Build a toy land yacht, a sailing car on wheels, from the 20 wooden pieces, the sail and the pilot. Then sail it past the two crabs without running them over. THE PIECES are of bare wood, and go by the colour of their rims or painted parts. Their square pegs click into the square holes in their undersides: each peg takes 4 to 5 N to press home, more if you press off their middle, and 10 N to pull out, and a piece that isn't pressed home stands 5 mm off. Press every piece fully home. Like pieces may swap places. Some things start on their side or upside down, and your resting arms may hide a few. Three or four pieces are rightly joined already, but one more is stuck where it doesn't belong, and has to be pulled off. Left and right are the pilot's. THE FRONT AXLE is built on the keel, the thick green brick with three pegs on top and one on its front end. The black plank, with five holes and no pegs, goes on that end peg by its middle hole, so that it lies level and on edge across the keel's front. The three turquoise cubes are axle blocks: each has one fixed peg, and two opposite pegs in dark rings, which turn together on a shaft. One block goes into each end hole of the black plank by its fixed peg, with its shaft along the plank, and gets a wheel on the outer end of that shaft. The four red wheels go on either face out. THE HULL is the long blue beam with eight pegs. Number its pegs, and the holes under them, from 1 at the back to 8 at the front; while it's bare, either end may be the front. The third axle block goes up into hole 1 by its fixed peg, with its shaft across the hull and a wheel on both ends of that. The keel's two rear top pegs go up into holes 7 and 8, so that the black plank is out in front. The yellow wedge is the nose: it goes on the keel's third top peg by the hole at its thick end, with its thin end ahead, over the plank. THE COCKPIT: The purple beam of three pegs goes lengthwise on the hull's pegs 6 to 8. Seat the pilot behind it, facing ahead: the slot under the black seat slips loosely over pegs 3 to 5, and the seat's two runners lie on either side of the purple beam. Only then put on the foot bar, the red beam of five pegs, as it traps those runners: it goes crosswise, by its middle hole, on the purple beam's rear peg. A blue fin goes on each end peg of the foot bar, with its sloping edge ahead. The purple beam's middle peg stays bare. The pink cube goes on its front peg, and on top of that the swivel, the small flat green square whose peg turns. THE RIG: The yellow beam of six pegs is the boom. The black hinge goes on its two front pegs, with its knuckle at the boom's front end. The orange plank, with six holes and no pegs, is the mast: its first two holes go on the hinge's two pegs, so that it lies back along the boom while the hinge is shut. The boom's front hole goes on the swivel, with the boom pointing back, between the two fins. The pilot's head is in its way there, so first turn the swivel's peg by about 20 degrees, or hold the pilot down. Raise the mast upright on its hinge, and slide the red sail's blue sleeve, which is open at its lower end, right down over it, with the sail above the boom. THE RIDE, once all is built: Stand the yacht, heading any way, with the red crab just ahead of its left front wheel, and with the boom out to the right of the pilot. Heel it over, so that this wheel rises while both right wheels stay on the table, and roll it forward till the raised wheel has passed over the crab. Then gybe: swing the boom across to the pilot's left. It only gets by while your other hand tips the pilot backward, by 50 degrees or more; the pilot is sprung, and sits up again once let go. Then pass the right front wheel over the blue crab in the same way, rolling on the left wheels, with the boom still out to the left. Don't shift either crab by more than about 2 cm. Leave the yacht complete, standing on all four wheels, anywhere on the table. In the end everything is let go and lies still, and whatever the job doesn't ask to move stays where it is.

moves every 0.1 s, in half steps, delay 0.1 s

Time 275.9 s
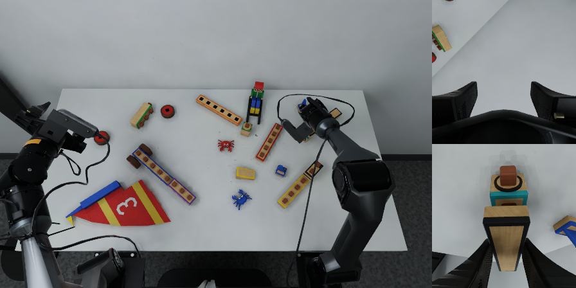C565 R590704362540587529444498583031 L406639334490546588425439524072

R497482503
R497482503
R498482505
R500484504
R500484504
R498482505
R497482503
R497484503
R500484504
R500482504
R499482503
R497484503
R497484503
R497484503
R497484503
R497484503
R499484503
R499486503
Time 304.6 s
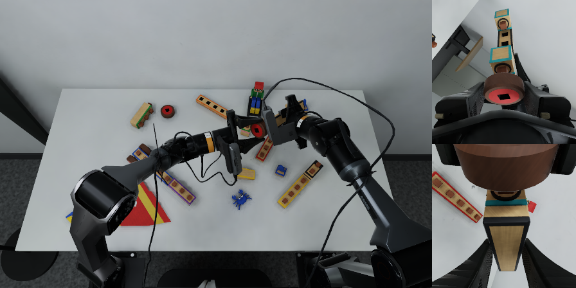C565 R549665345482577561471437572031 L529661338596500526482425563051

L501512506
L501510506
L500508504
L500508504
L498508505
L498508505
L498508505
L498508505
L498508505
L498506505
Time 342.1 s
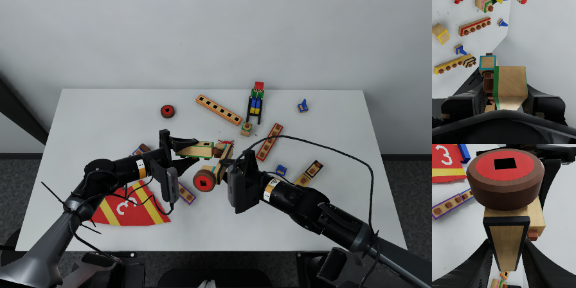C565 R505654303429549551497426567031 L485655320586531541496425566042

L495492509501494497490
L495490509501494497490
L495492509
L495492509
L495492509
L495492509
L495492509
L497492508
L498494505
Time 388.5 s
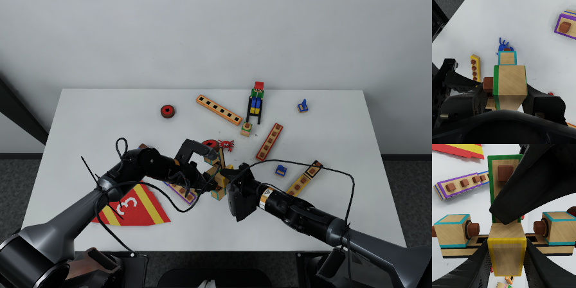C565 R507678305428547551486419557031 L493678305562579507430550551043

R496514500 L533460467499516483490
R496510500 L524470476500514485490
R496508500499498498490 L519478483501510488490
R497508499 L515484484500508491490
R497506497 L512488488499506494490
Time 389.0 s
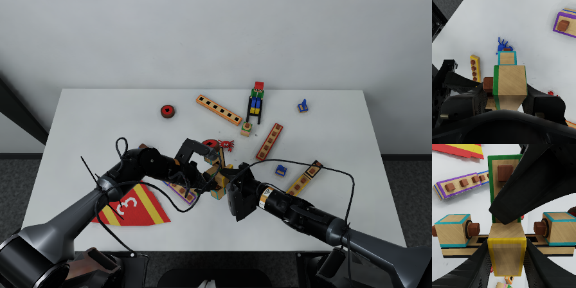C565 R507678305428547551486419557031 L493677305561579507431550553043

R497506497500498500490 L510490489500506496490
R497504499 L506494493500504496490
R497502499 L503496497501504497490
R499502498 L499500498
R499500498 L496504502502502499490
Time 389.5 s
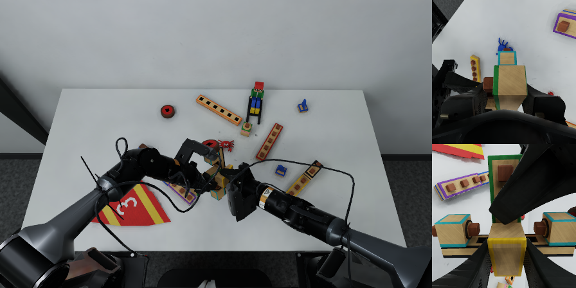C565 R507678305428548551486419557031 L493677305562579506431550552043

L497504503
hold
hold
hold
hold
hold
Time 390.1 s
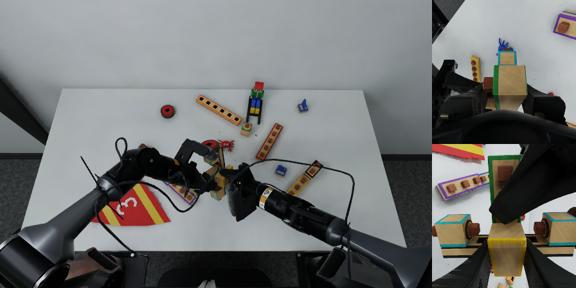C565 R507678305428548550486419557031 L493677304562578506431550552043

hold
hold
hold
hold
R498494501503500503490 L497502499501500502522
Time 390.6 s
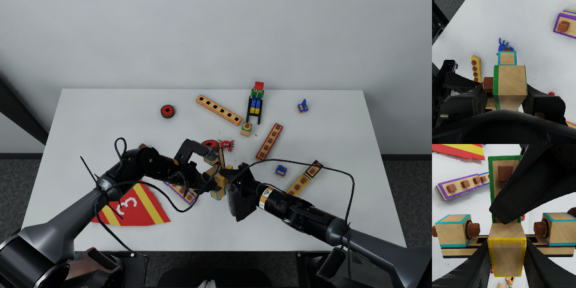C565 R507678305428548550486419557031 L492678305562578506432551553043

R496488502504500505490 L498502501501500502522
R495484502505500506490 L496504502499498503515
R493478503502500510490 L496504502496494502500
R493480503502502510490 L496504502496492502500
R495482502500502509490 L496504502496492502500
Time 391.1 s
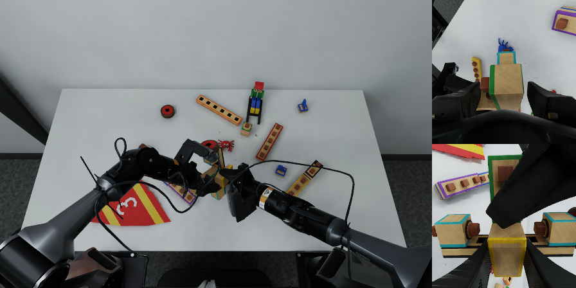C565 R506677305428547551485418555031 L493678305562578506434549556063

R495482502502502508490 L496504502495492502500
R495484502502502508490 L496504502495492502500
R495484502502500508490 L496504502495492502500
R495484502502500508490 L496504502495492502500
R496484502502502508490 L496504502495492502500
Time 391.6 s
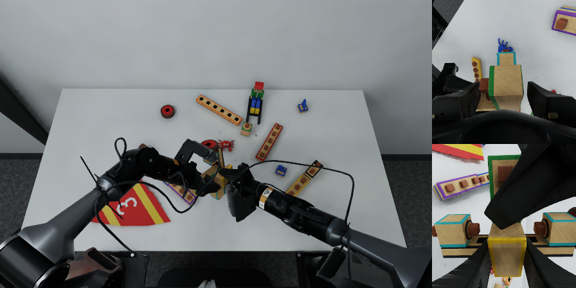C565 R506677305427547551485418555031 L492678305562578506433549557063

R496486502501502506490 L496504502496494502500
R496486502501502506490
R496486502501502506490
R496486502501502506490
R496486502501502506490
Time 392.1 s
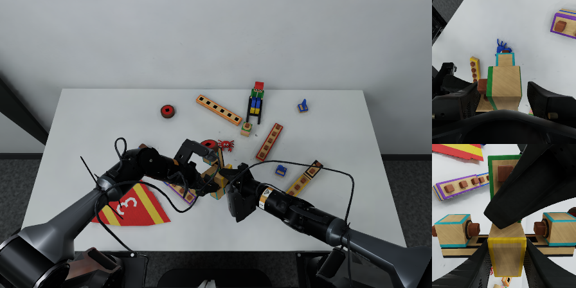C565 R506677305427546551485417554031 L492678305561579506432549554063

R497486503501502506490
R497486503501502506490
R497486503501502506490
R496486502501502506490
R496486502501502506490
R497486503501502506490
R497486503499502507490
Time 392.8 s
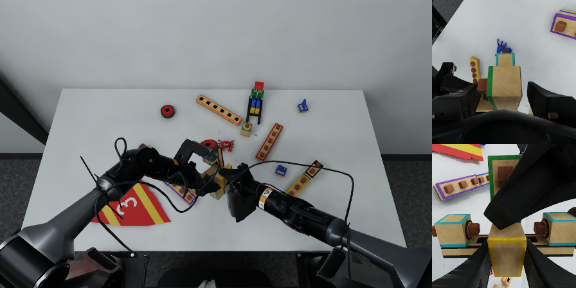C565 R506677305427546551485417554031 L492678305561579506432549554063

R497486503499502507490
R496486502499502507490
R496486502501500506490
R496486502501502506490
R497486503501502506490
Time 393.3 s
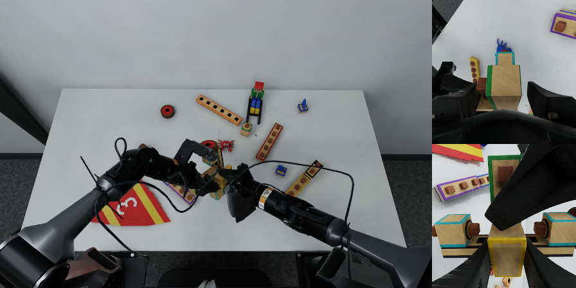C565 R506677304427546550485418555031 L492678305561579506432549554063

R497486503501502506490
R497486503501502506490
R497486503501502506490
R497486503501502506490
R497486503501502506490
R497486503501502506490 L483472497
R497486503501502506490 L467446495499500498500
R497486503501502506490 L449414499503500497500
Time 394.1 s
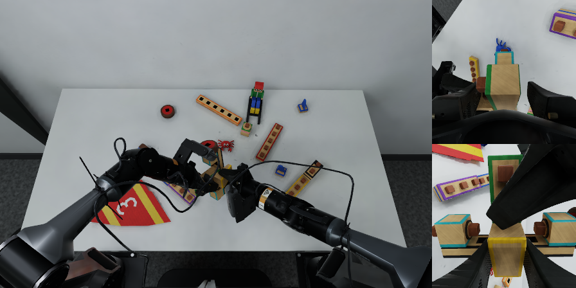C565 R506677304427546550485417555031 L491677305561579507431549554063

R496488502 L440394503507500497500
R498490501 L453392532521498497500
R498492501 L468400556533496496500
R499494503 L480422573537494499510
R499496503 L484438580535492499510
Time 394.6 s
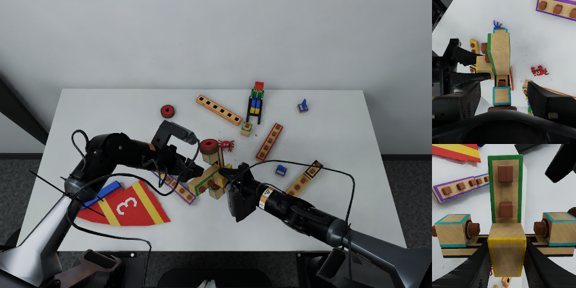C565 R506676305427545551487417555031 L482658311563576517431544557066

R498496501 L486448581532492503505
R497496499 L484470586527490505500
R498496501 L482484590523490507500
R498496501 L479494593519490507500
R498496501 L478506591515492509500
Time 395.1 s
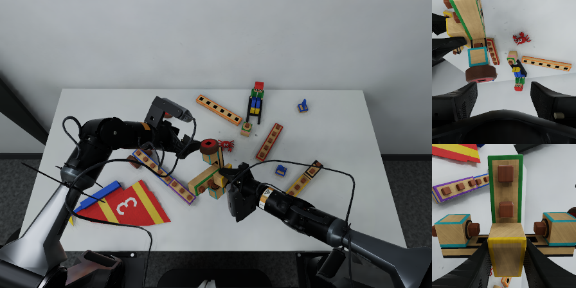C565 R506676305427545551488417555031 L479651327559573535426532559072

R498496501 L476518588513492509500
R498496501 L475524586511492510500
R498496501 L474534582507492510500
R498496501 L474540578505492511500
R498496501 L472544574505492511500
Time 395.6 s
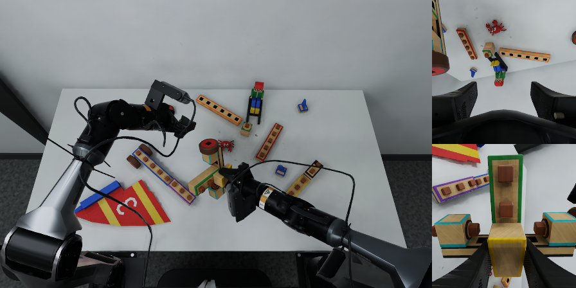C565 R506676305427545551488417555031 L474657343552574542421524556072

R498496501 L472548570503494512500
R497496499 L470550569502494510500
R497496499 L471552566501494511500
R498496501 L469554562501494511500
R498496501 L467558559501496511500
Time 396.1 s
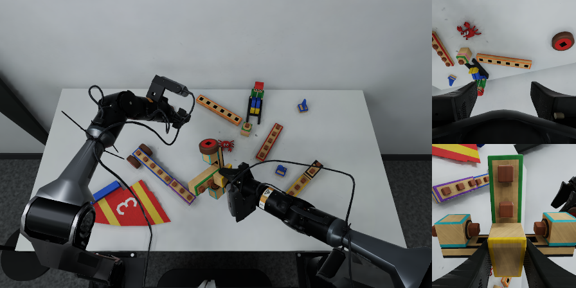C565 R506676305427545551488417555031 L469670355544579543417518552072

R498496501 L467558557501496511500
L466558555501496511500
R498496501 L463558554501496511500
R498496501 L462558552501496513500
R499496503 L460560551503496512500
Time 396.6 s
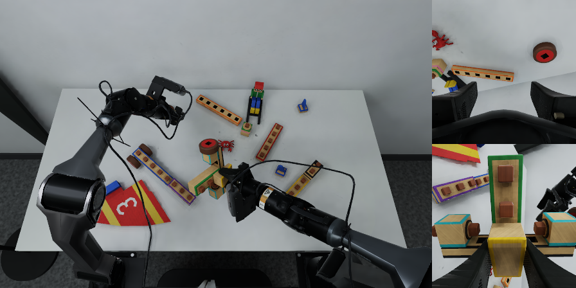C565 R506676305427545551488417555031 L463684365537583542414514549072

R499496503 L458560552503496512500
R498496501 L458558552503496512500
R498496501 L460554551505498511500
R498496501 L464546547504498509500
R498496501 L469536543506498508500
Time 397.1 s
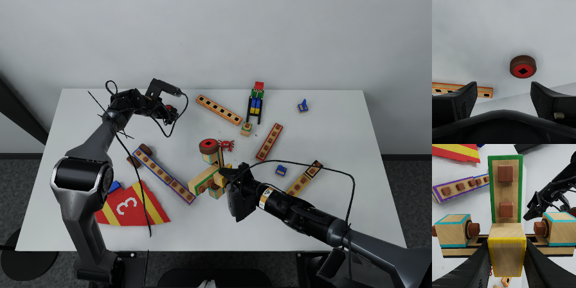C565 R506676305427545551488417555031 L456698373529586542412507547072

R498496501 L473528537505498506500
R498496501 L483514525506500504500
R498496501 L490512522
R497496499 L495510522
R497496499 L497512521
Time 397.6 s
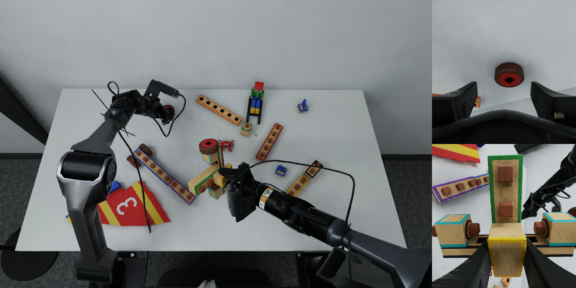C565 R506676305427545551488417555031 L452704378526586543411503546072

R498496501 L498510521
L499508518503498501500
R498496501 L499506518
R498496501 L500506520
R498496501 L501506517
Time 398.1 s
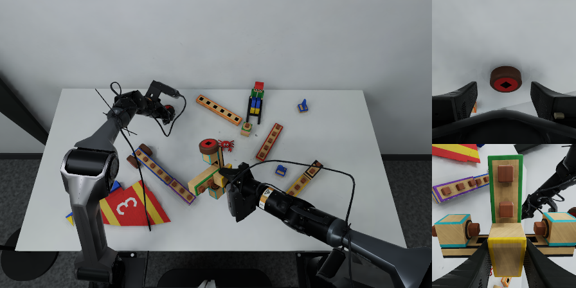C565 R506676305427545551488417555031 L452708380525586543411503546072

R498496501 L501502513
R498496501 L502496510
R498496501 L502492508
R497496499 L502492508
R497496499 L502492508
R498496501 L503494507
L503494507
R498496501 L502494508
R498496501 L501494506
R498496501 L502496505
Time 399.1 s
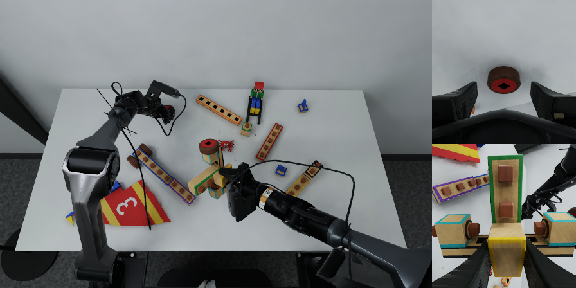C565 R506676305427545551488417555031 L451709381525586544411502546072

R498496501 L502496504
R498496501 L502496504
R498496501 L502496504
R497496499 L502496504
R497496499 L502496504
R498496501 L502496504
L502498504
hold
R498496501
R498496501
R498496501
R497496499
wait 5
L502510505
L507520510
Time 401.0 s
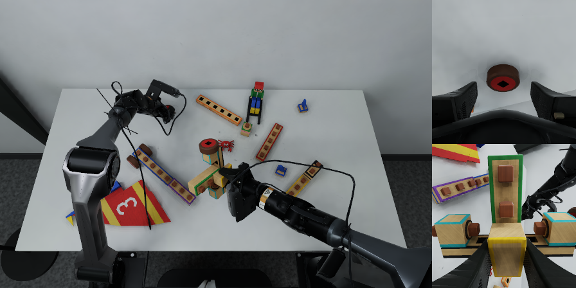C565 R506676305427545551488417555031 L452708382525586545411502546072

L506520508
L508520507
L509518509
L509516509
L509514509
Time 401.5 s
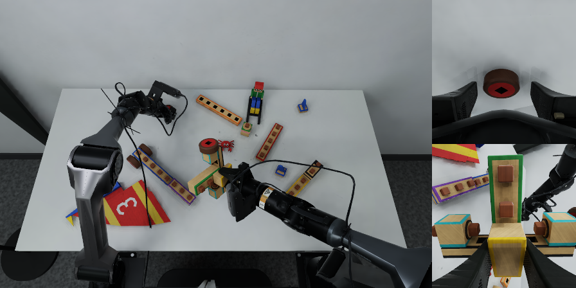C565 R506675305427544551488417555031 L452712384524586545411502546072

L508514507
L508512507
L507510506
L508508503
L507506501
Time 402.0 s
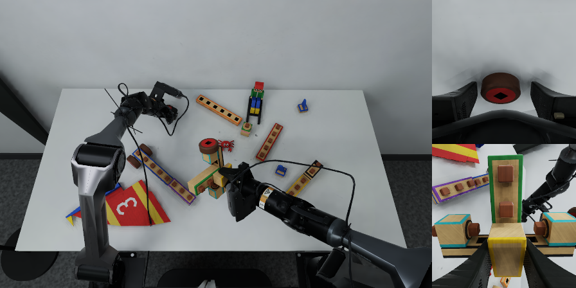C565 R506675305427544551488417554031 L453715385524586545411501546072

L507502501
L504500500
L504498500
L504500500
L504500500
L504500498501500497464
L504500498501500497464
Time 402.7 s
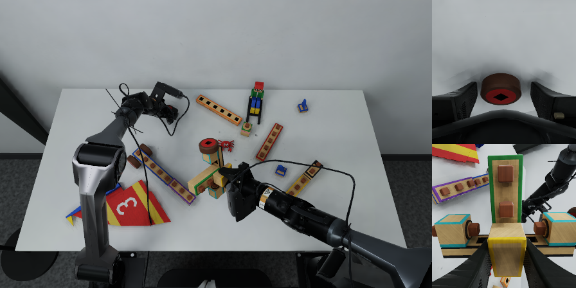C565 R506675305427544551488417554031 L453716386524586545411501546066

L504500498501500497479
L503502497499500498487
L502502495500500500487
L502502495498500501487
L502502495
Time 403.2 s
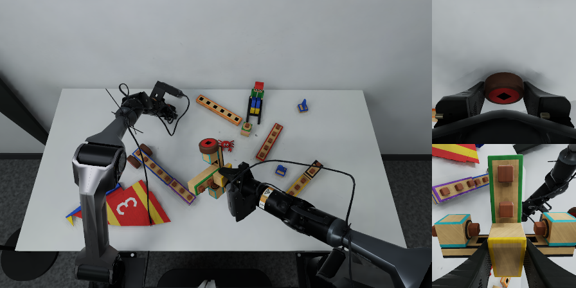C565 R506675305427544551488417554031 L453716386525585546411502545051

L503502492
L504502494
L504502494
L504502494
L504502494
L504502494
L502502495
L500502496
